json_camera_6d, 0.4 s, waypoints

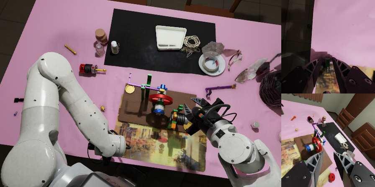R 179 38 678, -30 -45 84, 66 -73 -16, 27. L -156 264 904, -20 31 93, 7 -94 33, 27. Camera 960, 0 -33 -95
{"right": {"position": [0.179, 0.038, 0.678], "rotation": [-0.687, -0.508, -0.520, 0.661, -0.733, -0.157], "gripper": 0.027}, "left": {"position": [-0.156, 0.264, 0.904], "rotation": [-0.976, -0.133, -0.170, 0.071, -0.942, 0.329], "gripper": 0.027}}

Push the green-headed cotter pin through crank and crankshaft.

{"right": {"position": [0.179, 0.038, 0.679], "rotation": [-0.686, -0.508, -0.521, 0.661, -0.733, -0.157], "gripper": 0.026}, "left": {"position": [-0.156, 0.263, 0.905], "rotation": [-0.976, -0.142, -0.167, 0.081, -0.942, 0.327], "gripper": 0.000}}
